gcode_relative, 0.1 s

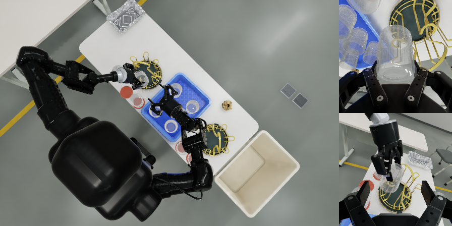R 331 76 341, 0 93 -37, 95 11 29, 86. L 346 208 229, 47 -18 -86, 36 93 0, 68. Camera 211 -150 1388, 9 9 -99, 72 -70 0

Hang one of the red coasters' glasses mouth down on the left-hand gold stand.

T1 G91 G1 X0.0 Y0.0 Z0.0 A0.0 B0.0 C0.0 S87.4
T2 G91 G1 X-0.3 Y-0.6 Z-2.6 A0.0 B0.0 C0.0 S54.8
